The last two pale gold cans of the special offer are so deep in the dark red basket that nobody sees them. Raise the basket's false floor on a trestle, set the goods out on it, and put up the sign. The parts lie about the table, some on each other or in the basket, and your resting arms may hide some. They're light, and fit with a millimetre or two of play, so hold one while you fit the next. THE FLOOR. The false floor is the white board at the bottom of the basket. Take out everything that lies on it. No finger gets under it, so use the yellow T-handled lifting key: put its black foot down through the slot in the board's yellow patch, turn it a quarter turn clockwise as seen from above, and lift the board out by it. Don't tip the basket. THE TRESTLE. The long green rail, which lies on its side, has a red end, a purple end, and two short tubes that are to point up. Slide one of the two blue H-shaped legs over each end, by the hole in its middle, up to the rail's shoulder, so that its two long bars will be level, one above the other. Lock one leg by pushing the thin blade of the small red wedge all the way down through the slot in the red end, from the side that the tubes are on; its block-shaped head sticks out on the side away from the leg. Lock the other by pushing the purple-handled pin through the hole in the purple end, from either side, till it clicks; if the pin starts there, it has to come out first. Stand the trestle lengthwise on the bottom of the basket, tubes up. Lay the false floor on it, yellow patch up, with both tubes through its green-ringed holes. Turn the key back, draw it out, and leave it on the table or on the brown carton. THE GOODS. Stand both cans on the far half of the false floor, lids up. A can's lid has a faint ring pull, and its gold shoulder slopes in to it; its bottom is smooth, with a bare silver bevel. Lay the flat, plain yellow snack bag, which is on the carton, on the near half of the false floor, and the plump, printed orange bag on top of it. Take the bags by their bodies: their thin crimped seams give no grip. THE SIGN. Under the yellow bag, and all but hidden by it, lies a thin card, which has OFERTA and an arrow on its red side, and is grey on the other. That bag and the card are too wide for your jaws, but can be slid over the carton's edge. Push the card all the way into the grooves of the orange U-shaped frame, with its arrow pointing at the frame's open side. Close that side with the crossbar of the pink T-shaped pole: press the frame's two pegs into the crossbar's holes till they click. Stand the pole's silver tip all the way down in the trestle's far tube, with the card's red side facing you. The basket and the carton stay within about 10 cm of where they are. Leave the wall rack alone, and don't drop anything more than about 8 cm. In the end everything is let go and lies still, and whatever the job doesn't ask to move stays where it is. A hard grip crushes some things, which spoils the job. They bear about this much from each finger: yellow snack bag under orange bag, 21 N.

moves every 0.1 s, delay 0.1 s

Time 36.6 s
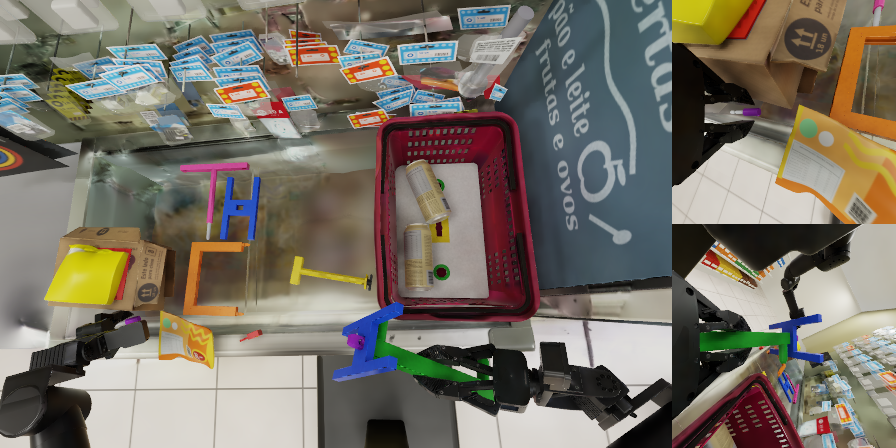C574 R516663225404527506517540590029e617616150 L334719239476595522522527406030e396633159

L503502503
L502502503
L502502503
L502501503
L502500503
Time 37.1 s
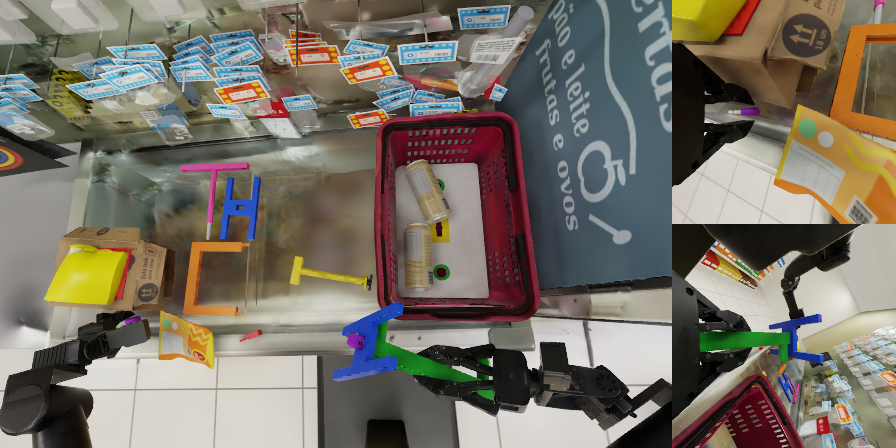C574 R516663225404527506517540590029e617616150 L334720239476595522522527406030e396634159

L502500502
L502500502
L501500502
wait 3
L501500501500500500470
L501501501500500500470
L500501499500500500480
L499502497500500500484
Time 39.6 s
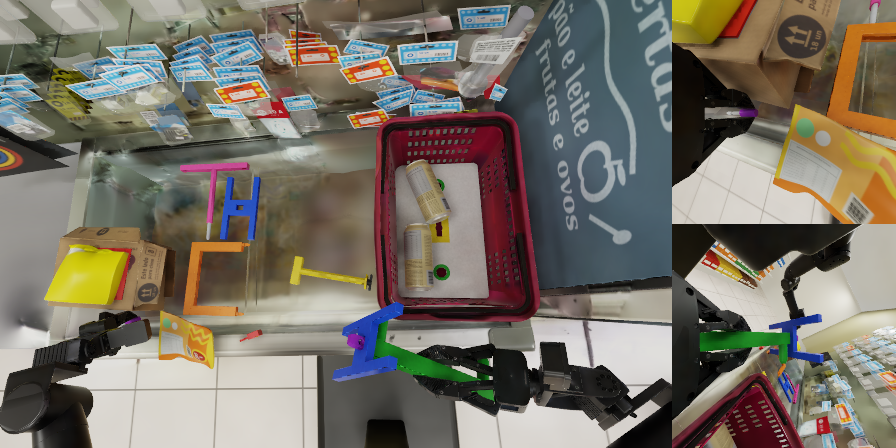C574 R516663225404527506517540590029e617616150 L335720238478595520519524405016e395633160

L497497483483514500490
L496497491489509500490
L496497500497503500490
L499497504
L499497504
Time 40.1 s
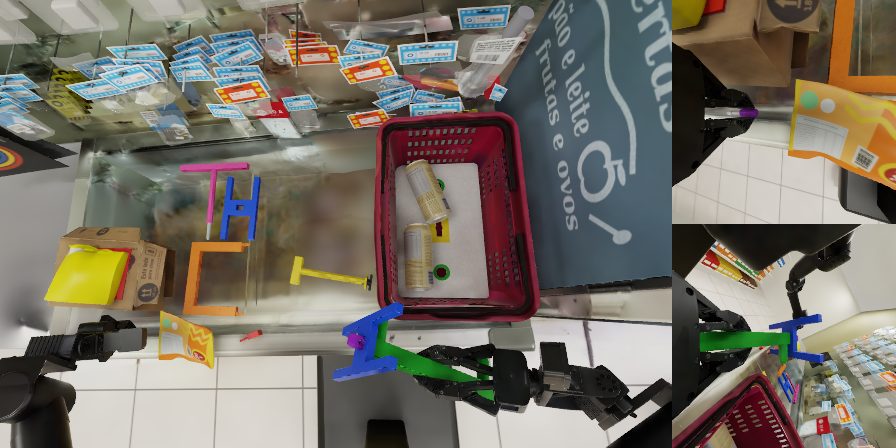C574 R516663225404527506517540590029e617616150 L335719232481598505507506400016e389628163

L500497505
L500497505
L499498504
L499498503
L500499502
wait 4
L500502500500500500508
L500504500
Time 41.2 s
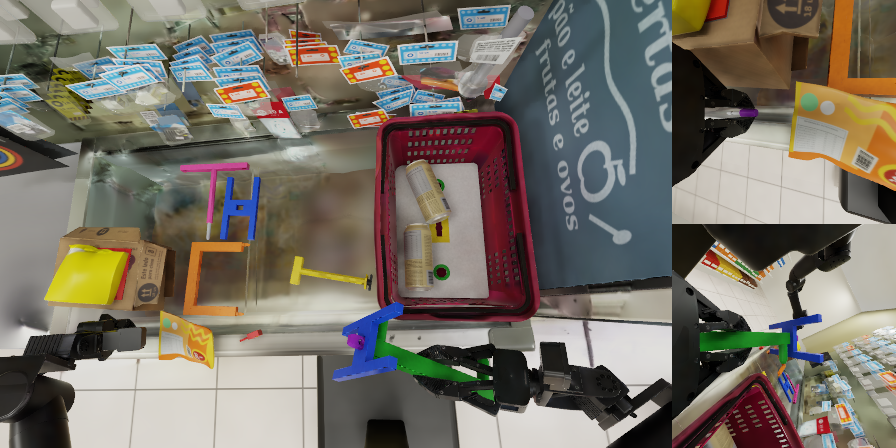C574 R516663225404527506517540590029e617616150 L335719233481598506506507400016e389628163

L499505500
L499505499
L500505498
L501504497
L501503497
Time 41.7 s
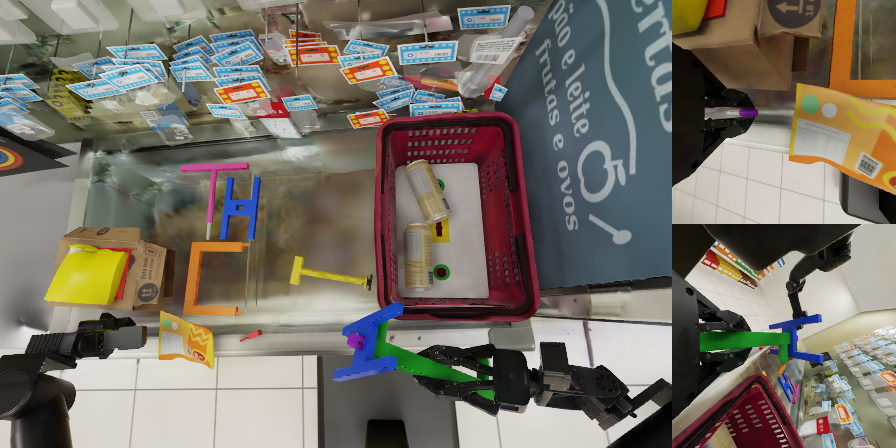C574 R516663225404527506517540590029e617616150 L334720234480598506506508400017e389628164

L501503497
L501503497
L501503497
L501503498
L501502498
L501501498
hold
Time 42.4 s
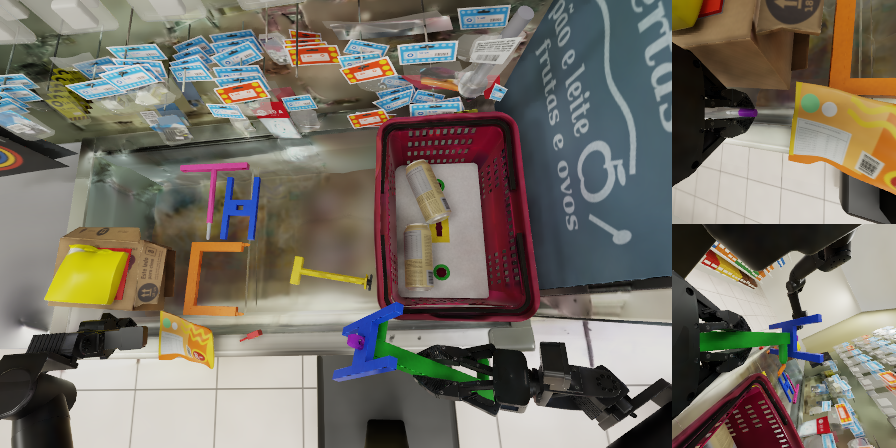C574 R516663225404527506517540590029e617616150 L334720234480598506506508400016e389628164

hold
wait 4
R492506498501499494490 L499486500500500500490
R483511496503497489490 L499472500
R472525496506494484490 L502452502503503497490
R467541499509494480490 L506441499505506492490
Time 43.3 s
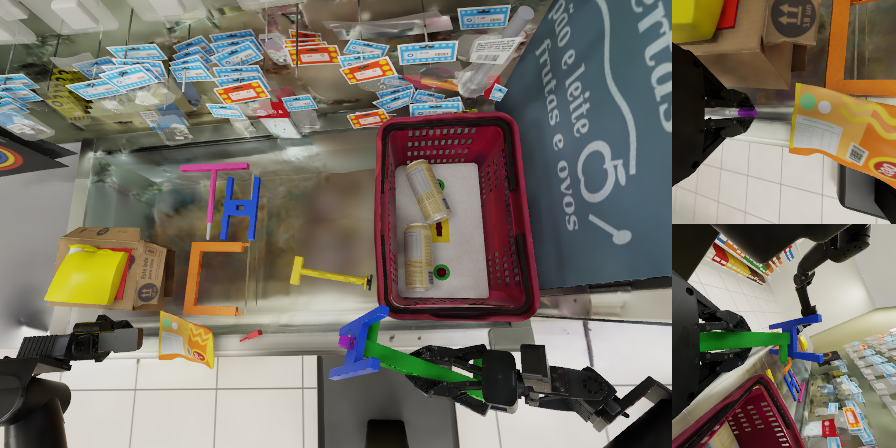C574 R512668224408538505520534592029e617617153 L336714232483598505505506400015e388627161

R477549505510498480490 L517442492505512486490
R488550510510501482490 L529450486505516482490
R499550510508503485490 L538460483504517480490
R504546508507504488490 L544467483502517480490e485474494
R505533504505503491490 L549472486500516480490e485472497
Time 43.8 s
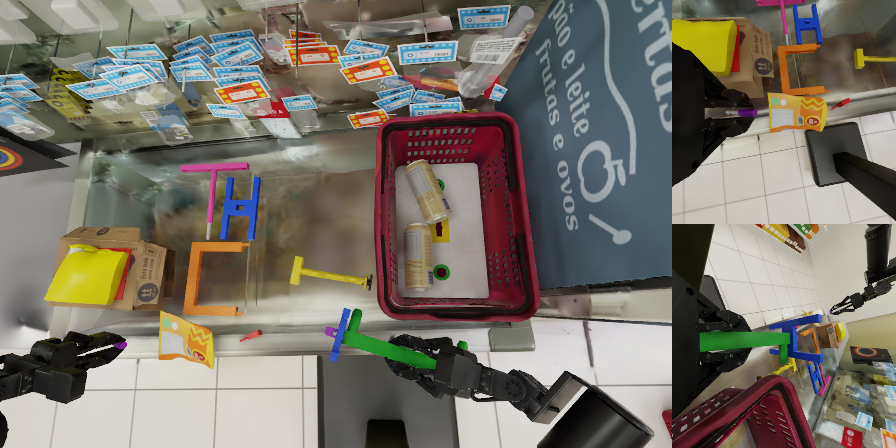C574 R506694228426565516528509595029e613626162 L354689228518597515484518403015e384618155

R502521500504502493490 L551476485497516481490
R501509500503501496490 L554481487496514482490
R499502498 L557482490497513483490
L560482493496511483490e489475501
L560483495495509484490e488473504
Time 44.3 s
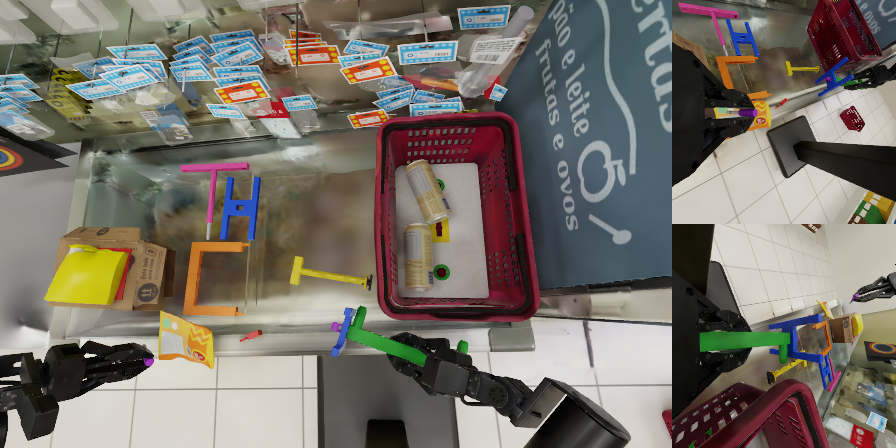C574 R507702229432570521531502595029e611628161 L383677223554584506469526408015e379609154

L560486492493508486490
L562487495493506486490
L563485500494504486490
L563485502494502487490
L563487503494500488490
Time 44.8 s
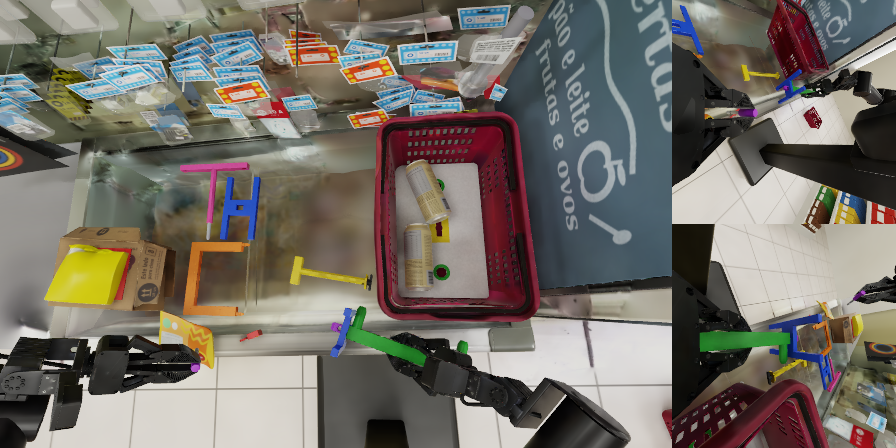C574 R507702229432570521531502595029e611628161 L414669223574566492468525409015e376602155

L563487505493499489490e497497508
L563488507493497489490
L563489509494496489490
L563490511493494489490
L562491513493493490490
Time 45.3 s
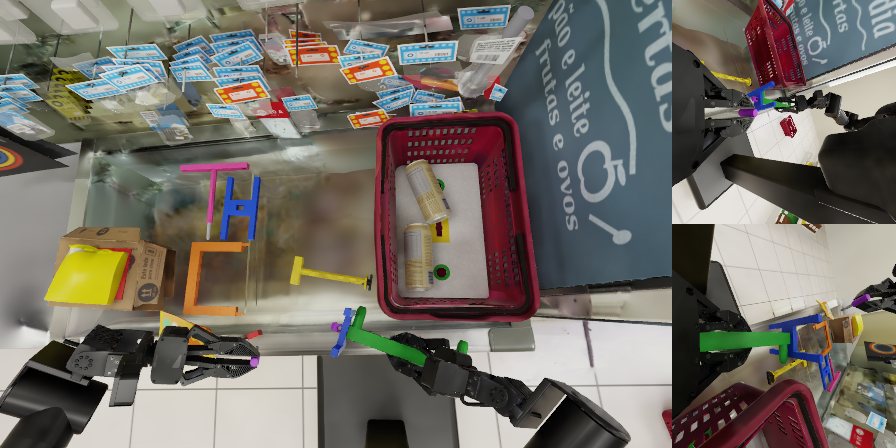C574 R507702229432570521531502595029e611628161 L446664227587548492480519404015e376603158

L562496515493492489490
L561500517493491488490e513535508
L552508519494491488490e524550500
L545511522495491487490
L527520517496494490490
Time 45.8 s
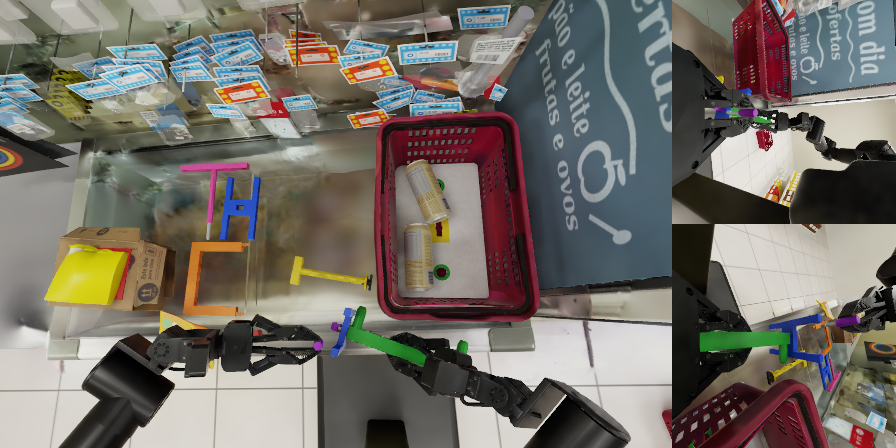C574 R507702229432570521531502595029e611628161 L475667234596529501499506400015e381616162

L514524512498498492490
L505523508499499496490
L503519507
L500509505
L500502504
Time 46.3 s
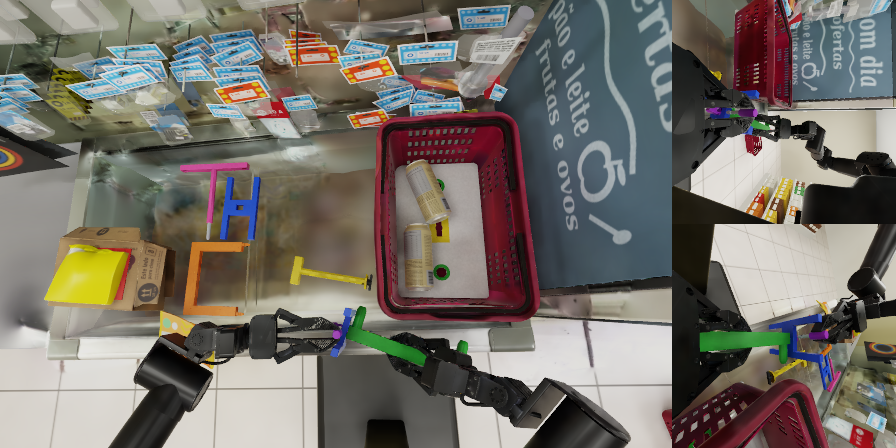C574 R507702229432570521531502595029e611628161 L480678237598520503503502400015e391630163

L499499503
L500499503
L500499503
L500499502
hold
hold
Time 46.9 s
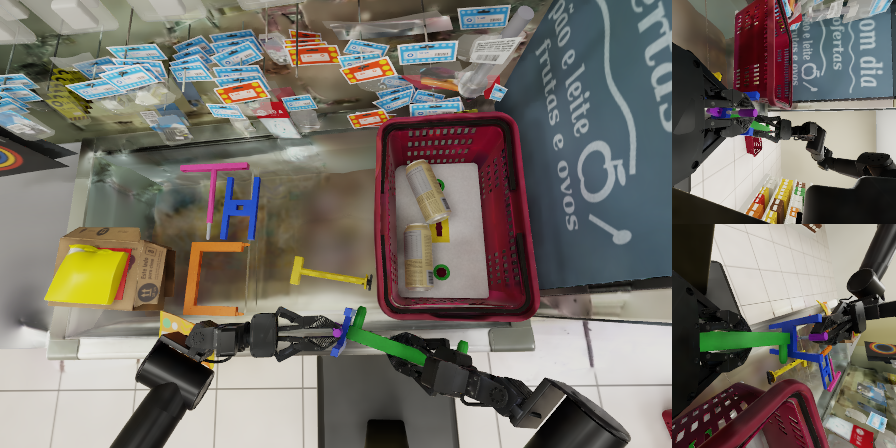C574 R507702229432570521531502595029e611629161 L480678238598520503503503400015e392631164

R500502500 L498506503499500502490
R500504500 L496511504498500503490
R500503500 L497510503
L499505501
L501502500
hold
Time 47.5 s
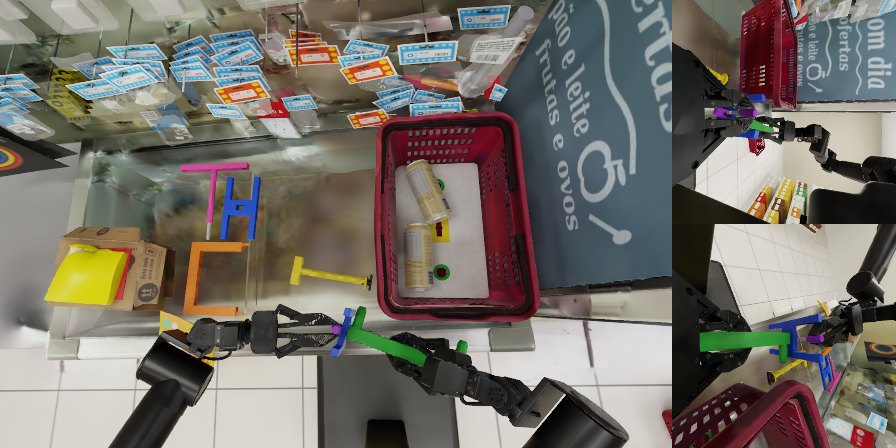C574 R507702229432570521531502595029e611629161 L479681239597523503503501400015e392632165

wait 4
L500501499
L500502499501500499490
L500505499
L500508500
L500508501
